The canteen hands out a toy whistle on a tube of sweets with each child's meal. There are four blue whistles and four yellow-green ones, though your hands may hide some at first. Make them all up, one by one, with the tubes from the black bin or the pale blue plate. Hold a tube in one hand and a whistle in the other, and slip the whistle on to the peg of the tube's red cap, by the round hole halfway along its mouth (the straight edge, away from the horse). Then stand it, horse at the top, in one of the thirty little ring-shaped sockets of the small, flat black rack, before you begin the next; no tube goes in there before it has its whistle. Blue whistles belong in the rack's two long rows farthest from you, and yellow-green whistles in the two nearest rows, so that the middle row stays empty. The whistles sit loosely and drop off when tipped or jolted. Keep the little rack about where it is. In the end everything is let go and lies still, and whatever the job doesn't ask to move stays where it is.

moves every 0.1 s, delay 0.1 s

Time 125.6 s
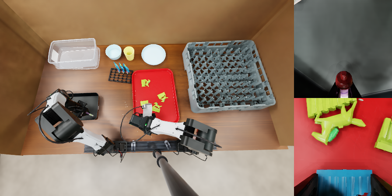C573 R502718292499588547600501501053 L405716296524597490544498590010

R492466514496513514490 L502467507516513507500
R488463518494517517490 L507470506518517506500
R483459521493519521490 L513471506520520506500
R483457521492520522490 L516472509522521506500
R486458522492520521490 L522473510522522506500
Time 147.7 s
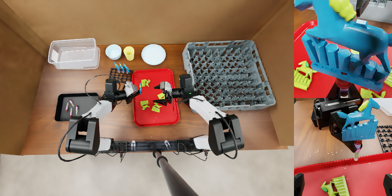C573 R512683316406532508510507599082 L494692323588538530532500405010

L516496481499504499500
L513498484
L512498486
L512499487
L512499488
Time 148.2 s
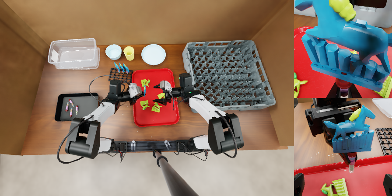C573 R512682316405531507509507599082 L499690320589538527529500404010

L511499488
L508500488
L505500488
L504500489
L503499489
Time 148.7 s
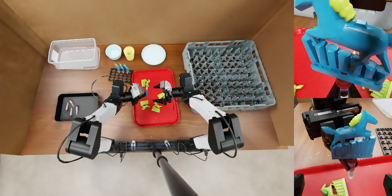C573 R512682316405531507509507599082 L502690319589538527529499404010

L503499489
L503499489
L503498491
L502498495
L501499497
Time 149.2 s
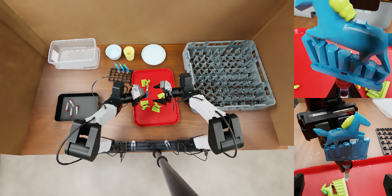C573 R512682316405531507509507599082 L503690317589538526528499404010

hold
hold
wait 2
R499503504500499495506 L497500500
R498506509500499490506 L493500502
R493512522505497485500 L487501506501499499500
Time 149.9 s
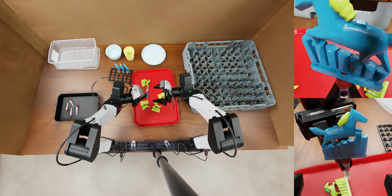C573 R512683316406534505510513599086 L503690317589538526528499404010

R489518531509495481500 L482502510501498499500
R490517525510495484500 L485502509
R490519527511495485500 L486504509501497500500
R490521529509495484500 L486505510500494500500
R487523532507495484500 L483506512499491501500
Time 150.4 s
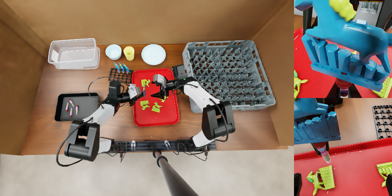C573 R509688325414551502509511599087 L498690319589536529531500405010

R488526532507495483500 L479509515498488501500
R488526533507495482500 L474510521498485501500
R488526533506494482500 L472510523497483501500
R488528532506494481500 L468513525496481501500
R489530532506494480500 L465516527495480501500
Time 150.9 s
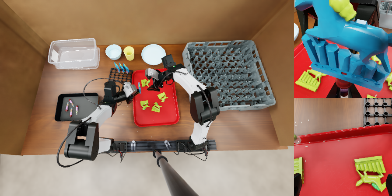C573 R504698341429571499506508600087 L491689325584534543544503410010

R492525525506494483500 L469517524494483501500
R495524519506494484500 L467519525494482501500
R497523514506495483500 L464518528495481501500
R498518510505495487500 L469517523495484501500
R498513504504496492500 L468517525494483501500
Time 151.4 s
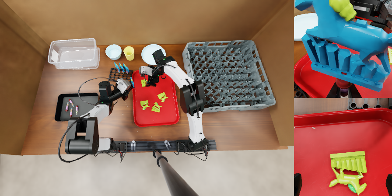C573 R501707350446584498502504600087 L480692335574534559562503421010

R500508501503497496500 L465515529496482501500
R500505500502497498500 L469513527497484501500
R499504499501497498500 L467511530497483501500
R498504498501497499500 L464508535499482501500
R498503498 L467506532499484501500
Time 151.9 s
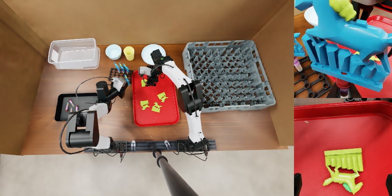C573 R501709351451587499501502600087 L471696342563536569574500433010

R498503498 L465509533499482501500
R498503498 L463509535499481500500
R499503499 L467509531498483500500
R500502499 L464510532498483500500
L464509534499484501500
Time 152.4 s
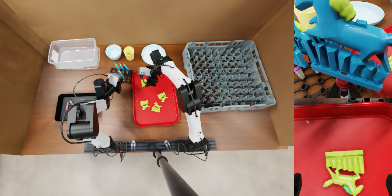C573 R501709350451587498499501600087 L463698350551536578584500446010

L466509531499486501500
L469510528499490501500
L472509526500493501500
L473509525500495501500
L477508521500496501500
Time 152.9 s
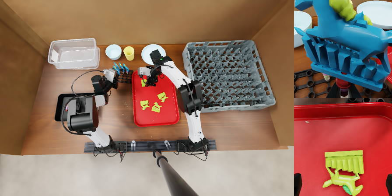C573 R501709350451587499499501600087 L454701359542537583590499455010

L481507518
L485508515
L487509514
L488509513
L488509513
